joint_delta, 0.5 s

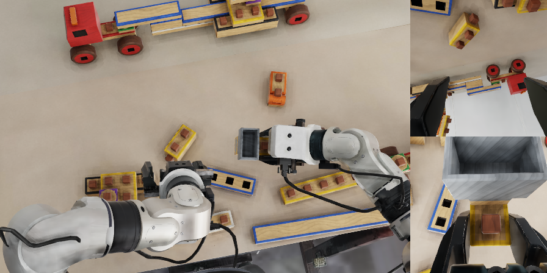R joints -51 -73 47 0 43 5 49, 315 -104 103, 26 72 -64, 96 -14 23, 31. L joints -136 44 -114 -35 9 11 -66, 281 49 156, 58 13 -80, 3 98 18, 70. Camera 70 17 929, 31 -3 -95, -10 -100 0

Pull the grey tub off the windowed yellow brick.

R424575496656427292710469 L447497533550573263582501
